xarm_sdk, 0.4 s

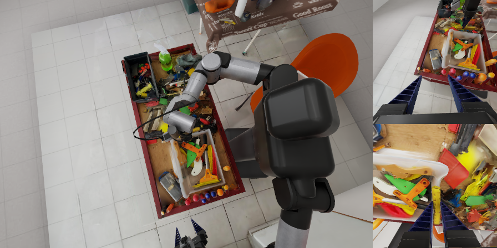R 381 -70 107, -4 4 -100, 37 -93 -5, 20. L 397 354 220, 35 -66 -66, -88 -47 0, 70. Camera 388 120 1060, -1 -25 -97, -100 3 1
right.set_servo_cartesian([381.3, -70.4, 106.8, -177.2, 1.1, 21.8])
right.set_gripper_position(162)
left.set_servo_cartesian([396.9, 353.6, 220.1, -179.8, -48.6, -62.2])
left.set_gripper_position(575)

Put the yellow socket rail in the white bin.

right.set_servo_cartesian([353.3, 35.6, 111.4, -174.9, 0.8, 26.3])
right.set_gripper_position(0)
left.set_servo_cartesian([397.0, 353.8, 219.8, -179.9, -48.5, -62.1])
left.set_gripper_position(583)
